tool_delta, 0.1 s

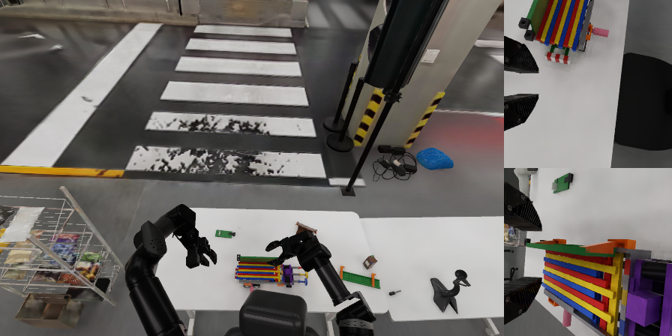R 127 1238 570, -70 71 -3, 7 2 -100, 57. L -156 1216 527, 35 92 -14, -93 33 -19, 26. Camera 1398, 2 72 69, 100 -3 0

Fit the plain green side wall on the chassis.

R502515486493501483510 L500500500500500500501
